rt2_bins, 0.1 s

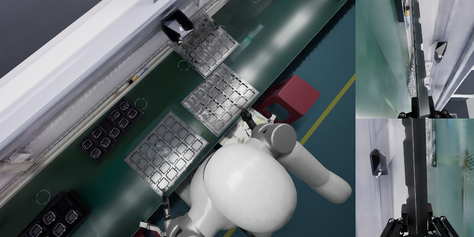R 123 -407 97, 95 -30 -4, -4 0 -100, 23. L 134 217 95, 82 -58 -5, 6 0 100, 12. Camera 169 75 1142, 17 -18 -97, -72 -69 0

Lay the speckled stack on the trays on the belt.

0 137 121 129 128 128 128 255 132 127 129 128 128 128 253
